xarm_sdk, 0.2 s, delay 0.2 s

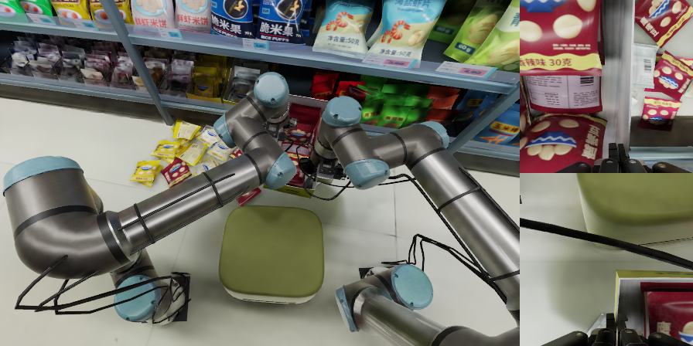R 320 -154 273, 0 1 -100, 26 97 1, 4. L 500 -44 306, 38 -11 -92, 27 96 0, 4. Camera -39 23 1003, 46 0 -89, -4 -100 -2
right.set_servo_cartesian([320.3, -154.2, 273.1, 179.5, 0.1, 165.0])
right.set_gripper_position(34)
left.set_servo_cartesian([499.9, -44.1, 306.0, -179.7, 23.1, 164.5])
left.set_gripper_position(35)

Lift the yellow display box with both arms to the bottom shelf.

right.set_servo_cartesian([330.4, -123.4, 286.7, 179.6, 0.1, 165.0])
right.set_gripper_position(31)
left.set_servo_cartesian([510.1, -12.6, 319.6, -179.9, 23.1, 164.5])
left.set_gripper_position(18)
